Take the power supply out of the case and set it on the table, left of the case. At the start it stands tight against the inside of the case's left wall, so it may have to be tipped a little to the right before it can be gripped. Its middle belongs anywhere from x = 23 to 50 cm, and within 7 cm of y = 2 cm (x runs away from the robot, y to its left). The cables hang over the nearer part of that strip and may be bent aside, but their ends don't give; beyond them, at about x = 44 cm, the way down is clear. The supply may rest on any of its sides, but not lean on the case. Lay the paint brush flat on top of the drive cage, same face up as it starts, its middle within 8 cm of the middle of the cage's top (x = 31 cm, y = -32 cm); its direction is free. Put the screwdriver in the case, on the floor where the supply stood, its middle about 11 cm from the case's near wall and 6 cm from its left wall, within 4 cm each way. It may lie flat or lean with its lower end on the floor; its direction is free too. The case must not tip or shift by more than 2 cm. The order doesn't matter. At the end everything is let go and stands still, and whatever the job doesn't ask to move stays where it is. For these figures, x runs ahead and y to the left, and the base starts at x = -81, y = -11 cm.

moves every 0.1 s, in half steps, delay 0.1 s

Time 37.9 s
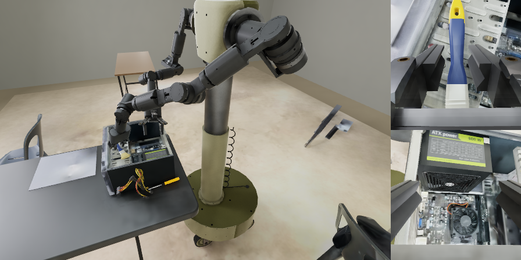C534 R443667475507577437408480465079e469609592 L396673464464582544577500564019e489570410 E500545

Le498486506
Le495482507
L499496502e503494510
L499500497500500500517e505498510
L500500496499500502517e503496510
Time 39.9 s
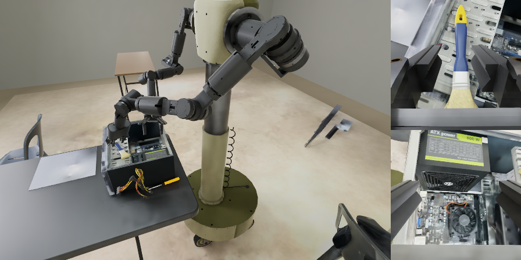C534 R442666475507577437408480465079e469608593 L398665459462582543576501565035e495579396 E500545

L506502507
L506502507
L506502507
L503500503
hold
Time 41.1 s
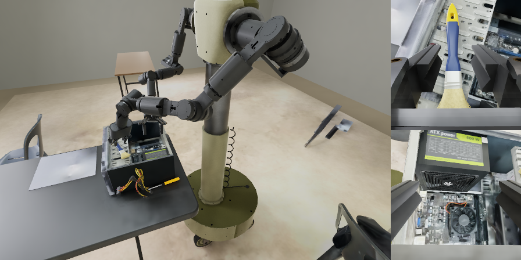C534 R442666475507577437408480465079e469608593 L403665462466583545580500561035e498582396 E500545

L561510502492516499500e532536484
L572512495489518500500e541542481
L580510487487518500500e548546482
L584506480487518501500e555548480
L585500472486516503500e560546478
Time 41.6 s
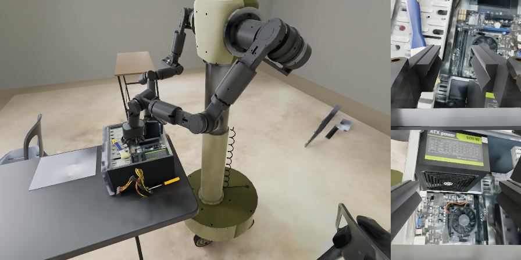C534 R442666476507577437408480465079e469608593 L422667460472587541589506546035e509592391 E500545

L585496461484514503500e563544479
L580488457485512505500e563540481
L578486452485508505500e565536482
L572482450486504503500e561530485
L564482449488502504500e557526485
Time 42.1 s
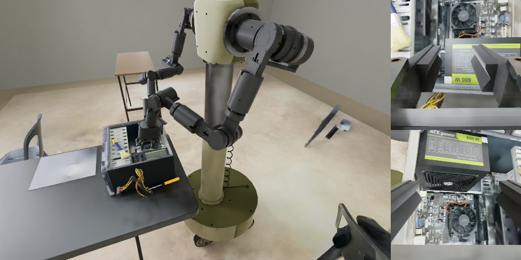C534 R442666476507577437408480465079e469608593 L443664448472591532592516536035e524603386 E500545

L556482453490502505500e552520487
L548484458490500503500e542516490
L535486468494498500500e530510494
L520490482e517504496
L507498494e508502496
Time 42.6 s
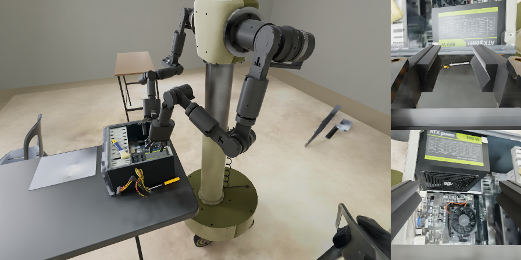C534 R442666476507577437408480465079e469608592 L453660439470592526592520534035e534607384 E500545

hold
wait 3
R504502489500500500480 L500500500499500502496
R507504477500500500480 L500502500
R508504473500500500486
R508504473 L500502500e509508521
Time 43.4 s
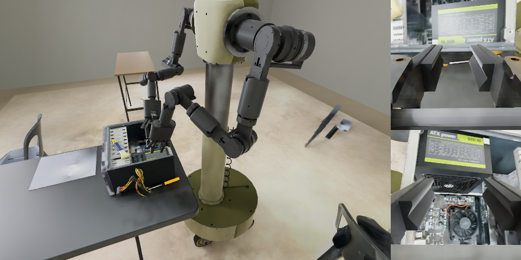C534 R444668472507577437408480465054e469609590 L453660439470592525592521535030e535607384 E500545

R508504473500500500505 Le511510523
R504502484
R504502484500500500483 L500502500500500500495
R506504479500500500482 L501504498500500500495
R508504478500500500487 L500502500
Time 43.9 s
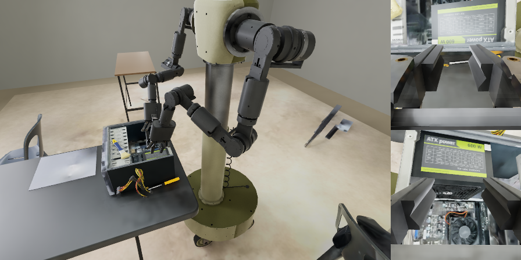C534 R445669467507577437408480465036e470609585 L453660439470592525592521534025e537608387 E500545

R506502479 L502502501e507506520
R505502481 L500502500e509508522
R504502482
R505502487 L500502500
R504502489500500500483 L500502500500500500496
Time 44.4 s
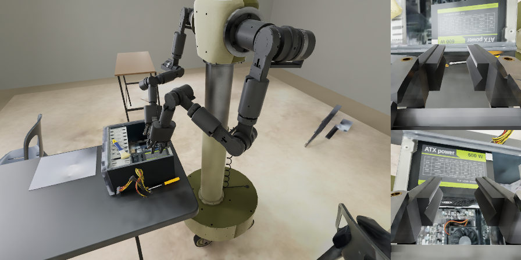C534 R446670462507577437408480465038e471609580 L453661439470592525592521534025e538609388 E500545

R502502488500500500483 L500502500
R502500488500500500488
R504500489
R504500491 Le505504515
R502502490 L500502500e506504517
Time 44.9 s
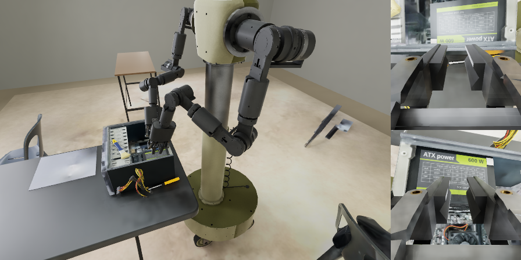C534 R447671459507577437408480465018e471608578 L453661439470592525592521534020e538609389 E500545

R501502492
R503500493
R502500494
R502500494
R502500494
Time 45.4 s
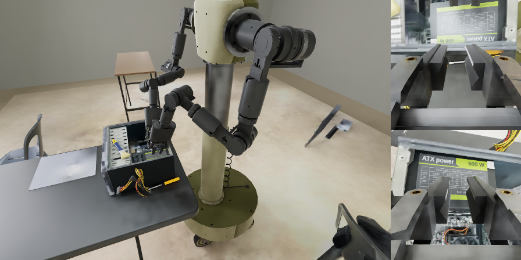C534 R448671458507577437408480466018e472608576 L454661439470592525592521534020e539610390 E500545

R501500492
R501500492 L500500500
R502500494
R502500494
R503500493 L500502500
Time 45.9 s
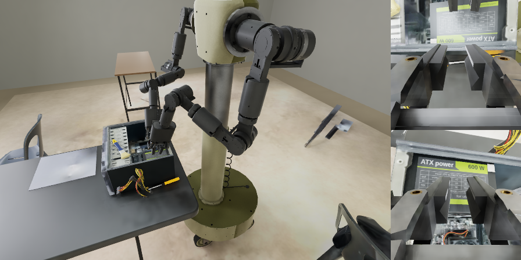C534 R448672456507577437408480466018e472608574 L454662439470592525592521534020e539610391 E500545

R503500493
Le502502511
Le502502511
hold
hold
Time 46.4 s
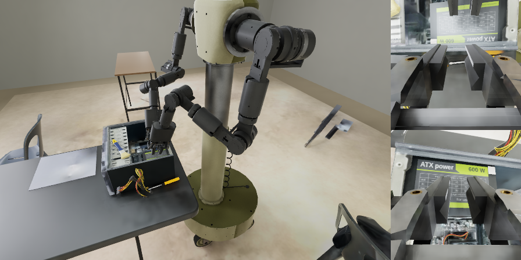C534 R449672455507577437408480466018e472608573 L453662439470592525592521534020e539610392 E500545

hold
R498506499
R495516496
R497514497
R500506500
R500504500
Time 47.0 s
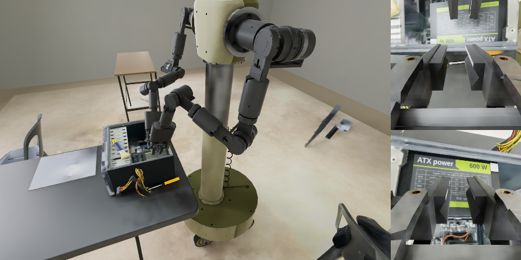C534 R448674455507577437408480465018e472608573 L453662439470592526592521534020e539610392 E500545

R500504500
R497508507
R495510513
R494510515 L500502504496502499500
R494512515 L500506511493502497500
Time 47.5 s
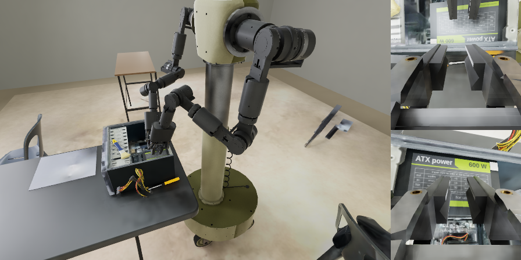C534 R448675455507576436408480466018e472608574 L454663439470592525592520534020e539610393 E500545

R493508519 L500508513493500497500
R492502522 L498506510493500497500
R492502521 L497504507494500498500
R493504519 L497502507494500498500e492500522
R493504519 L499504508e493500523
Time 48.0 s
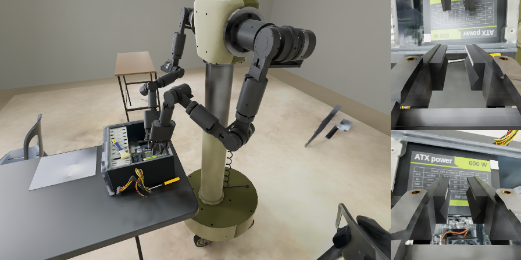C534 R446675458507576435408480466019e471608577 L454664441473594518592521532020e536610396 E500545

R493504519 L499504508496500499500
R496504516 L500502504
R496504516 L500502504496500499500
R494504515 L499504504
R494506515 L498502506496500499500
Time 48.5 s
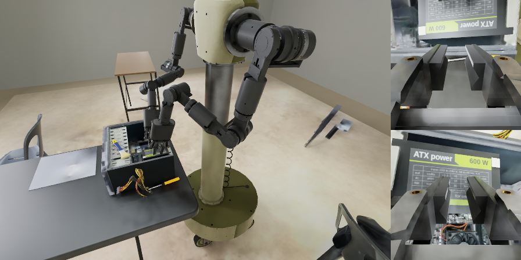C534 R445675461507576435408480466019e471609580 L454666442474595515593520531020e534609400 E500545

R497504514 L499502504
R498504512 L498500506498500499500
R498506510
R498504510 L499502504496500499500
R496504511 L500504504
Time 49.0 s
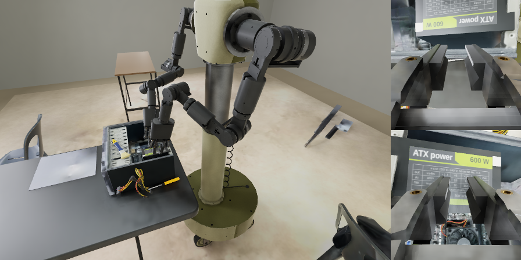C534 R444675463507576435408479466019e471609582 L454666443475596513593520531020e533609402 E500545

R496504511 L500502506496500499500
R498504510 L498502506
R498506510 L498500506496502499500
R499504508 L499502504
R497504507 L499502504496500499500
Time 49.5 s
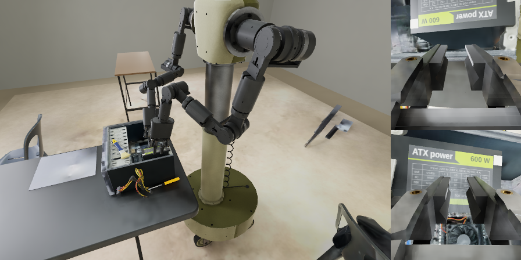C534 R443675465507576435408479466019e470609583 L454667445477597510594519529020e531608404 E500545

R497504507 L500504504e497498518
R500504506 L498502506496500499500
R500504506 L500502506
R498504506
R499504504
